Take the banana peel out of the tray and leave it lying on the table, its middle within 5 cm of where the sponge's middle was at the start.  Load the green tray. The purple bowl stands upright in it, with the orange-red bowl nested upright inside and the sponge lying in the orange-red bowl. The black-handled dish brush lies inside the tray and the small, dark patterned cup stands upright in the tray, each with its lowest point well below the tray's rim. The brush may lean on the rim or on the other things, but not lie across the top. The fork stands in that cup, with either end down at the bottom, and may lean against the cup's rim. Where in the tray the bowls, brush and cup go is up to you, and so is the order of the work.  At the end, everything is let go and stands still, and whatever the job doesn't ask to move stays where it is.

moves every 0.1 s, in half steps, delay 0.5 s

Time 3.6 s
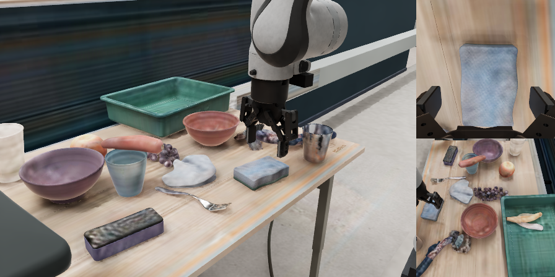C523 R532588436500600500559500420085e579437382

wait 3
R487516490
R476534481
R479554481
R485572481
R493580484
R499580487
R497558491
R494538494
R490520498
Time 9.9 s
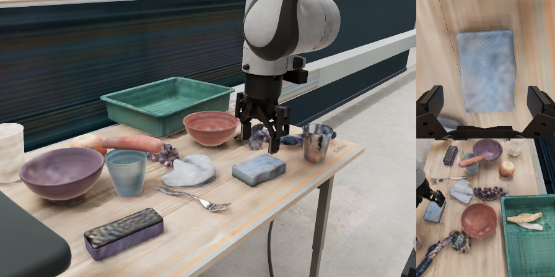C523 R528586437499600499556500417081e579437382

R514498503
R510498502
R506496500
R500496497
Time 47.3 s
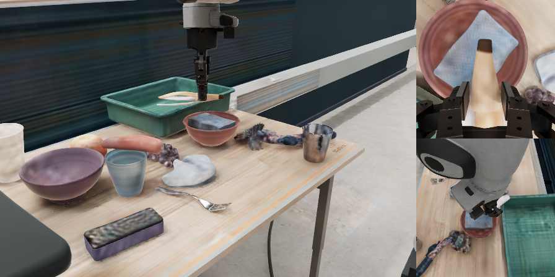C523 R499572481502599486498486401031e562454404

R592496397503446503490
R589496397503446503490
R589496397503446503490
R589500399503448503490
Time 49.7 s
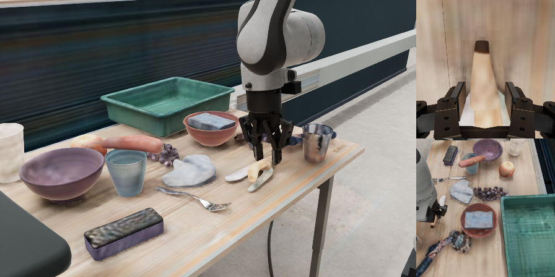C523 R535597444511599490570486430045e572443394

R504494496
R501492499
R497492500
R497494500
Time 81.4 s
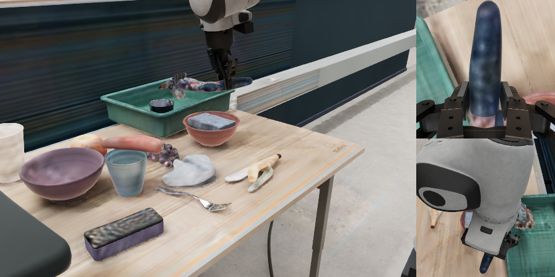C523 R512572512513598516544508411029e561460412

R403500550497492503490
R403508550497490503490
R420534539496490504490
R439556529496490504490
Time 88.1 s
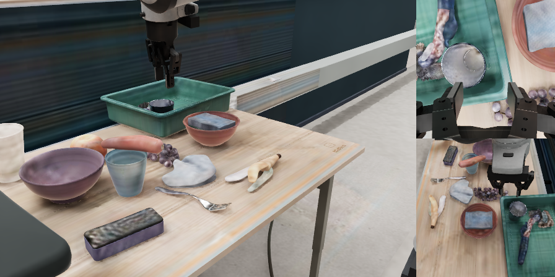C523 R473564489498598519558516421044e553457401

R480484399506496506500
R480484402506496506500
R480484402506496506500
R479484401506496506500
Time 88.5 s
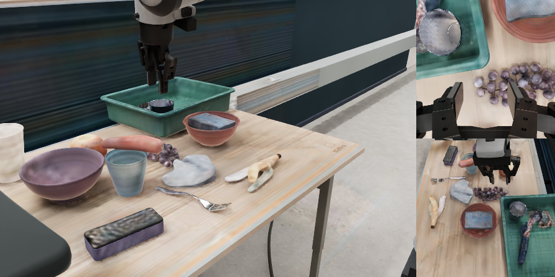C523 R470563474494598520561519423044e556452395

R477484402506496506500
R477484402507496507500
R476484401507496507500
R477484402507496507500
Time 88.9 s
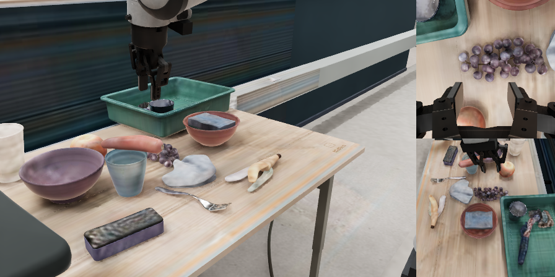C523 R467563460491597521562522425044e559447389

R477482402506496506500
R476482403504496507500
R474482405506496509500
R474482405506496509500
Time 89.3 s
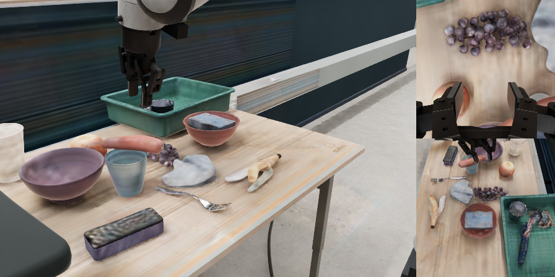C523 R464562445487597521564525427044e561444384

R474482402507496507500
R474482402507496507500
R473484403506496509500
R473486403506496509500
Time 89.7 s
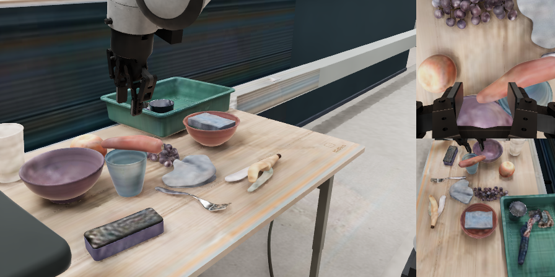C523 R461561431483596522565527430044e563442379

R469502410506496509500
R464516417506496509500
R463538444504496507500
R462554470
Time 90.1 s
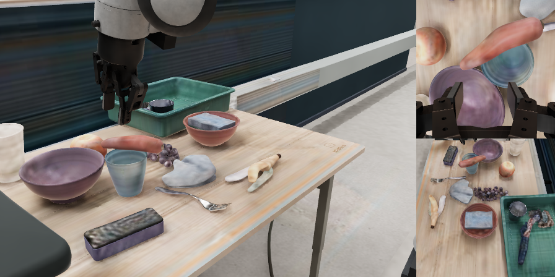C523 R457560416479595523567531432044e565441375

R461560491
R462560504
R459550509
R456538509
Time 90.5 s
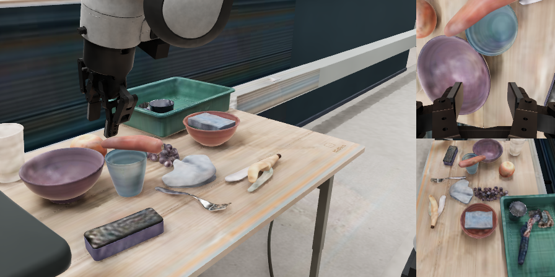C523 R454561403475594524568534435044e565440372

R455530508
R456524506
R458522505
R459520504
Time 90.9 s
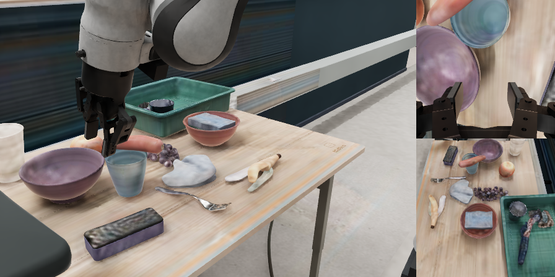C523 R454568400474594523568534436044e560442373

R459520504
R460520505
R462514504
R463510502
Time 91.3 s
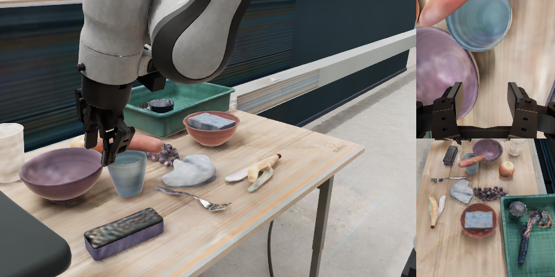C523 R452573402474594523568534435044e557445374

R465506501
R465504501
R466504500
R469506500
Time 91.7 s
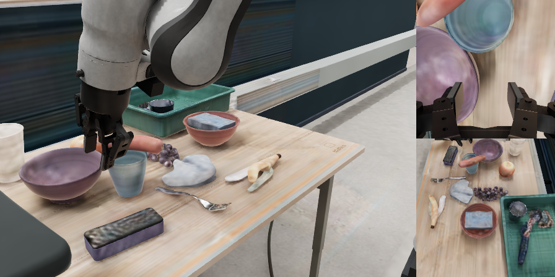C523 R452575402475594523568534435044e555446375

R477506500
R489504503
R497502503
R503498503
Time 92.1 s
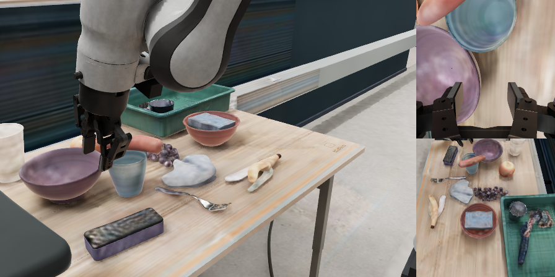C523 R450575402474594524568535436044e554446375

R507494502
R507494502
R507494502
R506494500
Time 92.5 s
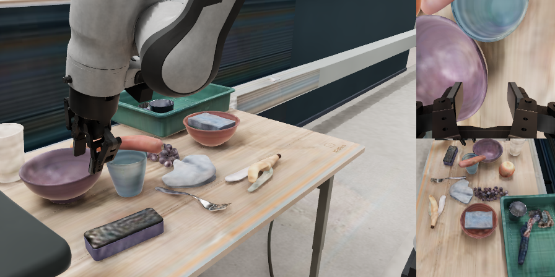C523 R447577402473593524567536436044e551448375

R506494500
R506494500
R506494500
R504494499
R504496499
R504498499
R506500497
R506502497
R506502497
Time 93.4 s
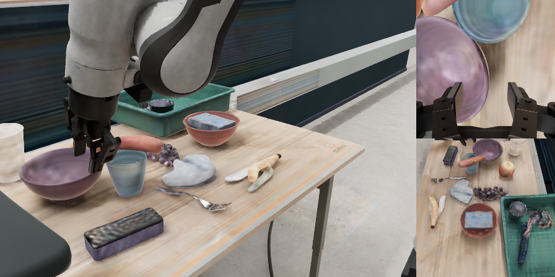C523 R447576403473593525567536436044e551448375

R506502497
R503500497
hold
hold
hold
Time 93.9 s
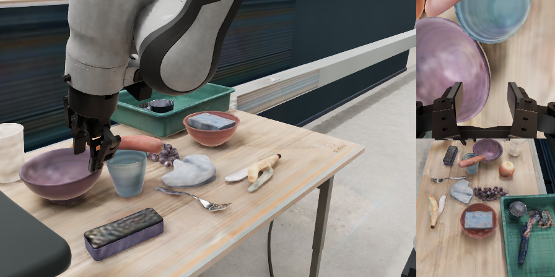C523 R447576403473593525567536436044e551448375

hold
hold
hold
R489530503
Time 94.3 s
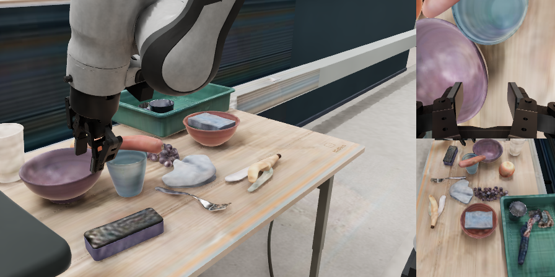C523 R447576402474593525567536436044e551448375

R477556505
R473564507
R467572512
R462570518
R459558521
R460548519
R464534515
R466522511
R470516509
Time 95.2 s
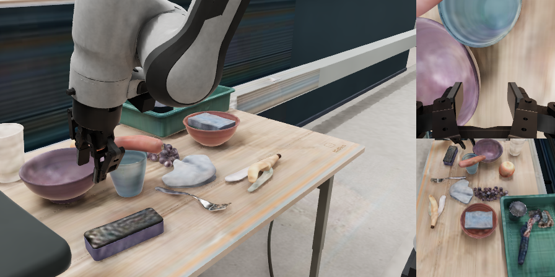C523 R448582402474594524568535435044e548450376

R473512507
R474514508
R476514507
R477514505
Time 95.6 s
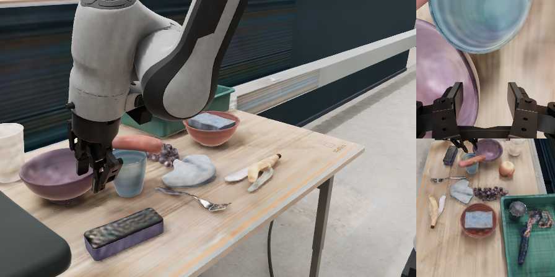C523 R446587404475594524568535435044e544454377

R483514503
R489510503500500500460
R496504501500500500460
R501498501500500500460
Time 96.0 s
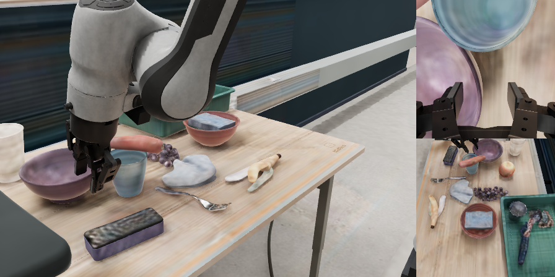C523 R445587404474594524568535435044e544455377

R504494501500500500474
R506492500500500500489
R507494499500500500493
R507494499500500500493
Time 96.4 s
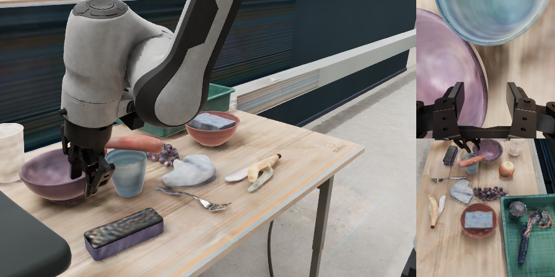C523 R442590405474593524568536436034e541457377

R507494499500500500493
R507494499
R507494499
R507494499
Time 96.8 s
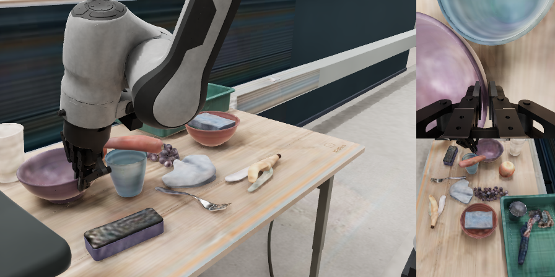C523 R442590405473593525567536436007e541457377

R507494499
R496492490
R483492483
R471486476
R462480470
R462464475
R466448483
R476414490
R485382496
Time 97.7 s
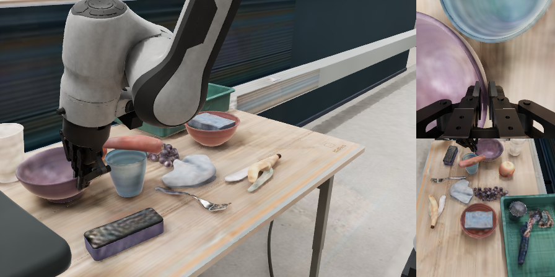C523 R441589404473593524567537436006e541457377

R492356500
R496342501
R501358501
R503382500496496496493
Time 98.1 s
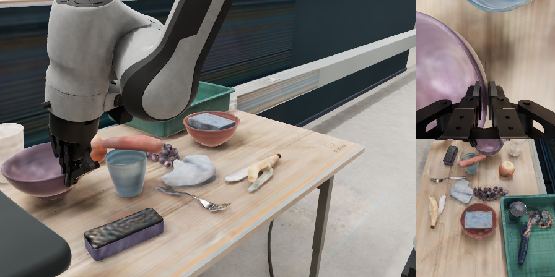C523 R438584401472593525567538436006e543455376

R503432497496496496493
R501472496494496494493
R500500494494496494493
R497512494494496494493
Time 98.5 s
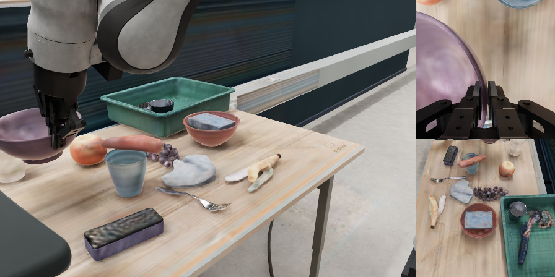C523 R436563400472592527566539435006e551448374

R497512494493496496493
R494512494493496496493
R494512494493496496493
R494512494493496496493
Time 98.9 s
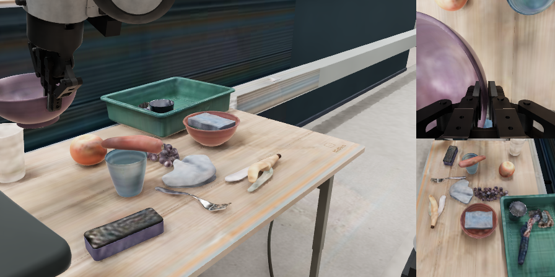C523 R436549401472592528565540435006e559443372

R494512497494496497493
R493508498
R492506500
R492502500
R490498501
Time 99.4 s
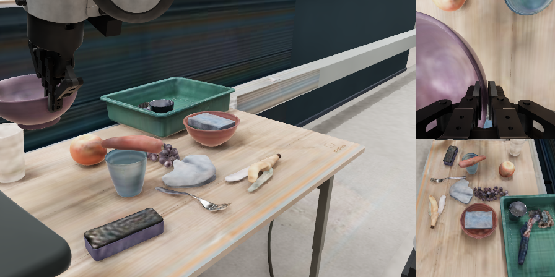C523 R437550400473592527566538435006e559443372

R492496500
R493496501
hold
hold
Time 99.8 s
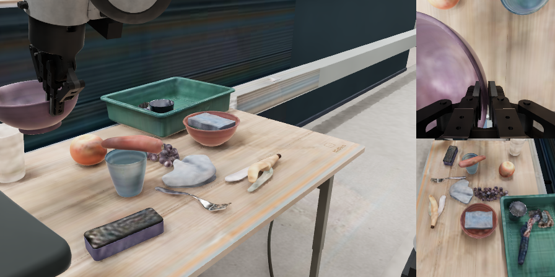C523 R437551400474593525567536435006e558443373

hold
hold
hold
R511502523501498499493
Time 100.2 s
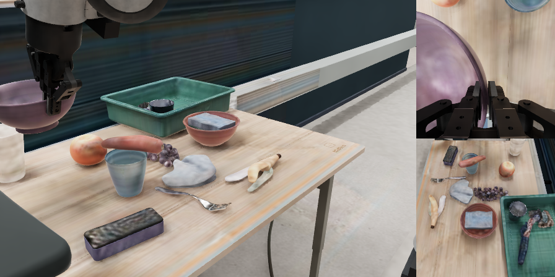C523 R436551400473593525567536435006e558444373

R522504546501496499493
R533506571500494500493
R540508587
R544510591499494501493
R550510588500494503493
R550508583500494503493
